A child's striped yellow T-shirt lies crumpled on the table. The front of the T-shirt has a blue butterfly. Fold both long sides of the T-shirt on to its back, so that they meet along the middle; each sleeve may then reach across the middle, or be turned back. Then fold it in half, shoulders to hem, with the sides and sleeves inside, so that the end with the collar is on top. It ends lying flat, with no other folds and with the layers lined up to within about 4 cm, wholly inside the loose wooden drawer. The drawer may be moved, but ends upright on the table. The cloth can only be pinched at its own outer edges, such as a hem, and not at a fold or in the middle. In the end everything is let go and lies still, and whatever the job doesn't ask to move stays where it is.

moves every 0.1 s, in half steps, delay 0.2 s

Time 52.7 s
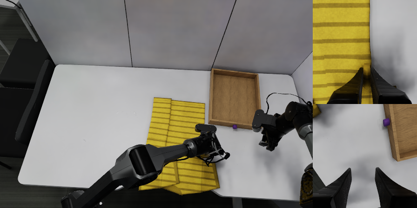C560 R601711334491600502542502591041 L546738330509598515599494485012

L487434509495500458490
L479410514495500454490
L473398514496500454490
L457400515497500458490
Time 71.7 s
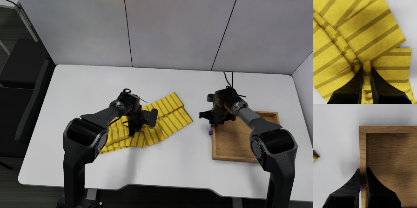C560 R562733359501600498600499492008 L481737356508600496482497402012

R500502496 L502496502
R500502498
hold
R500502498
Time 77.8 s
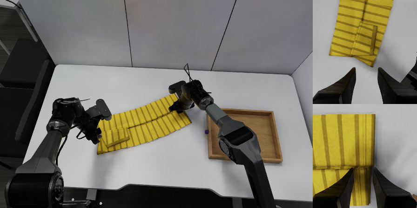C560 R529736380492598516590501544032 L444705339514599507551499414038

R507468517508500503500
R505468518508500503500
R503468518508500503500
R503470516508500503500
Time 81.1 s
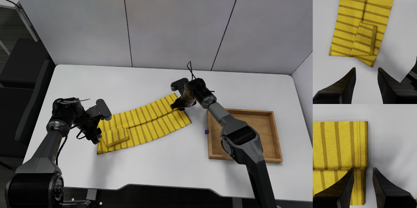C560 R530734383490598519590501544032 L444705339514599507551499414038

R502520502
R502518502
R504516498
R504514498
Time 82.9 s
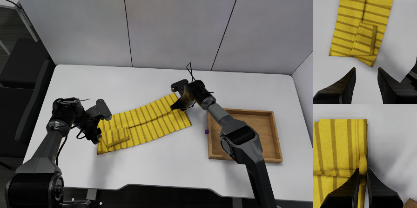C560 R530737383490598520591500542011 L444705339514599507551499414038

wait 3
R504480494500504502490
R507458487500510504490
R518438467496518504490
R526418452494524504490
R531428435490526503490
R534446423486526501490
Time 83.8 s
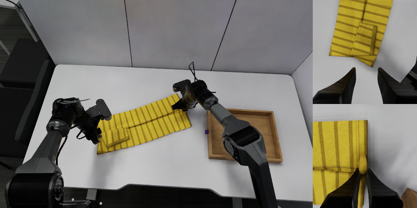C560 R533729377491598519595502533011 L444705339514599507551499414038

R527466434486522499490
R529466436486520499490
R531456435488520499490
R533452435490518501490
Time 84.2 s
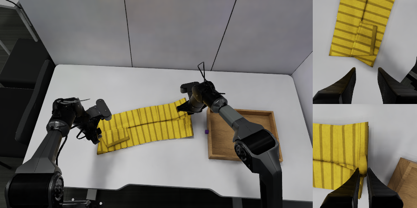C560 R537724368494599514598503521011 L444705339514599507551499414038

R541438431494520500490
R551426426496522502490
R564428439500522500490
R573438456504518498490
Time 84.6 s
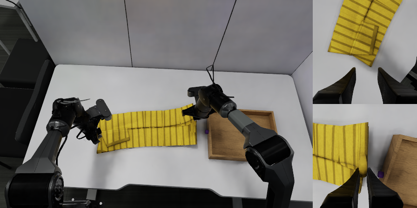C560 R544714356495599511600504509011 L444705339514599507551499414038

R572450470504516498490
R579460478504514496490
R583464482506512494490
R583466482505510492490
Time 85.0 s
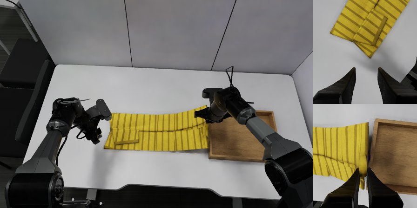C560 R554707351497599514600503501011 L444705339514599507551499414038

R585470485505508490490
R587476487503506488490
R585480487501504488490
R587482489501502488490
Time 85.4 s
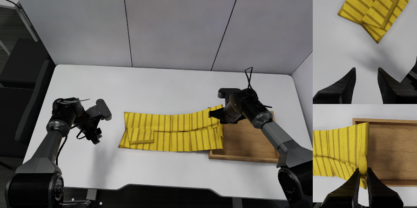C560 R570703349504598517600497494011 L444705339514599507551499414038

R589484489501502486490
R588486491501500486490
R588488491501500486490
R590488491501500486490
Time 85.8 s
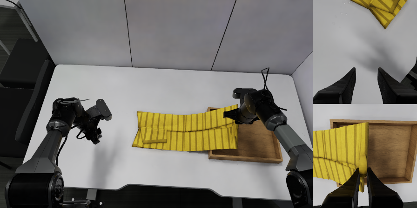C560 R582702348510598517599491492011 L444705339514599507551499414038

R588488491501502486490
R588490495501502486490
R590492497501502486490
R586494497503502486490
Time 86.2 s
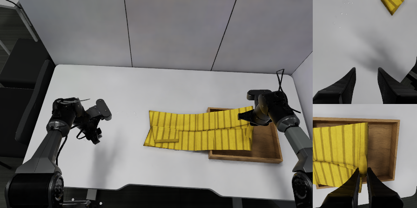C560 R596701346518597516598484490011 L444705339514599507551499414038

R586498499503502486490
R588502499503502486490
R584502500503502488490
R570526501497500490490
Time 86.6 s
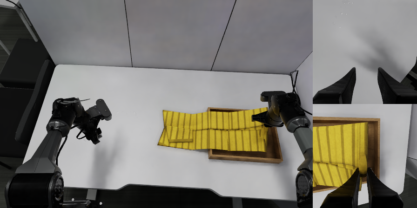C560 R612702345526595515596476487011 L444705339514599507551499414038

R556552502494498494490
R540558501492498497490
R524562502492496501490
R510558505494496502490
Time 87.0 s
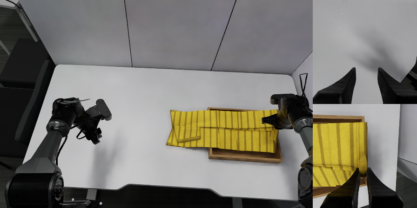C560 R620710345528595511596473488011 L444705339514599507551499414038

R504554506494496502490
R500546504496496502490
R500536504496496502490
R500528504
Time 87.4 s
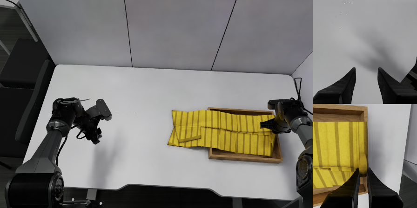C560 R621719345527596508596474491011 L444705339514599507551499414038

R498522504500498502490
R496518504502498504490
R496516504
R494516504
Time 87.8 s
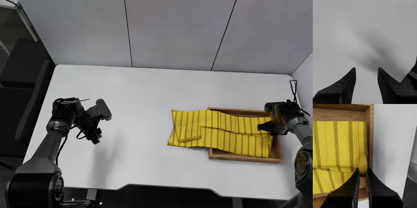C560 R620723345526596508597475492011 L444705339514599507551499414038

R494516504502498504490
R494514504
R496508504
R496504504
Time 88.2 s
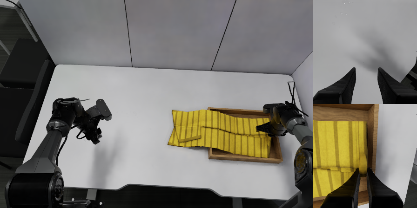C560 R619725345525596509597476493011 L444705339514599507551499414038

R498502502
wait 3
R498500504
hold
hold
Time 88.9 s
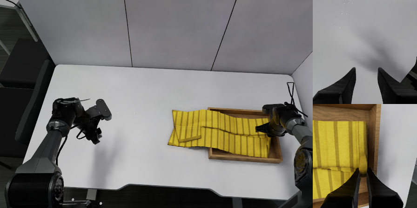C560 R619726345524597509597476493011 L444705339514599507551499414038

hold
hold
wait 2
R500498504
R500506502
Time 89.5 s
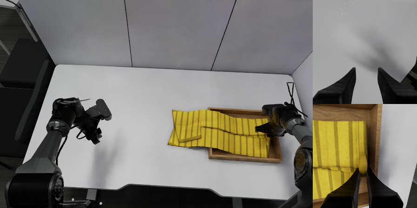C560 R619726345524597509597477493011 L444705339514599507551499414038

R500514502
R500520502
R502524498
R502518496498502500514
R502510494498502498513
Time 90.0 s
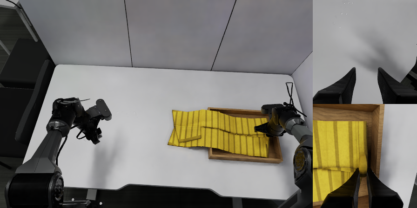C560 R619729346523597510597478493012 L444705339514599507551499414038

R502504494498502498510
R502502496
R502504496
R500504494
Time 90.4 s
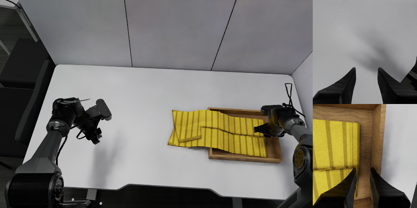C560 R619729346523597510597477493023 L444705339514599507551499414038

R500478494
R497452492
R471424492500502504506
R443406492503506510506
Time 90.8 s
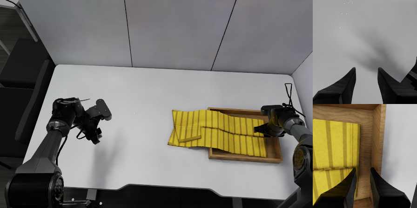C560 R619728346524597510597477492023 L444705339514599507551499414038

R419424494505506514500
R407448495503506514500
R405466495503506512500
R406476497503508512500
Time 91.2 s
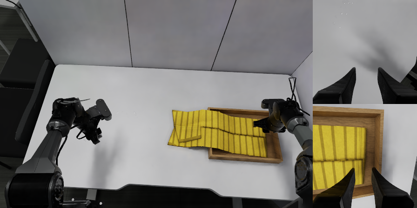C560 R609716346518598512598483490028 L444705339514599507551499414038

R406478497503508512500
R408480497503508512500
R437484495503506508500
R437488495502508506500
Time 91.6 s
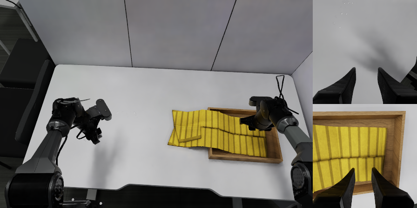C560 R594713347513598514599489487028 L444705339514599507551499414038

R427490496503508508500
R413490495503510508500
R435492495502508506500
R435494495500508506500
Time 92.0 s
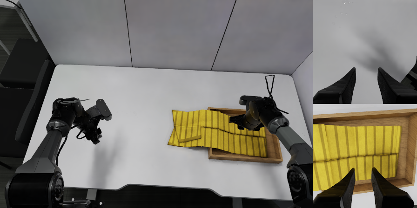C560 R582712347509598517598494483028 L444705339514599507551499414038

R427496496500508506500
R413496495501510508500
R437498493500508506500
R437500491500508506500
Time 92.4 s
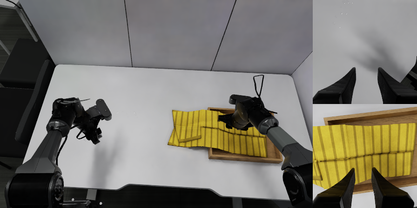C560 R570712348506598519598498479028 L444705339514599507551499414038

R429500493500508506500
R415500494500508506500
R439498493498506504500
R439500493498506504500
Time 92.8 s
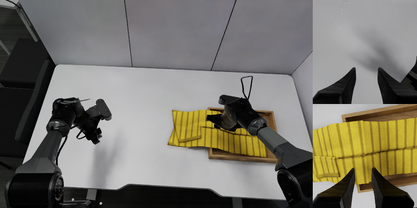C560 R560712348504598520597501476028 L444705339514599507551499414038

R431500491498508504500
R415500492500508506500
R409508491500508504500
R411514491498506502500
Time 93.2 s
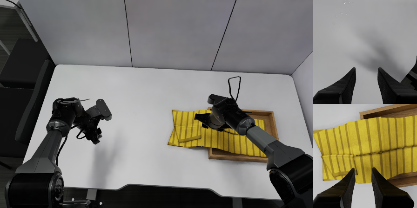C560 R549712348501598521596505473028 L444705339514599507551499414038

R415520490498506500500
R445514492
R449520492
R443526494500504498500
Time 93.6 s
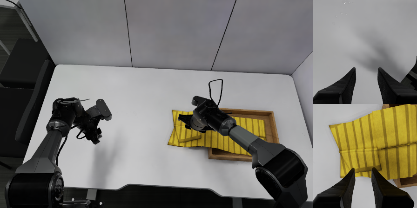C560 R534715348499598521595508470028 L444705339514599507551499414038

R433532495
R449524492
R459524493500502498500
R468524496
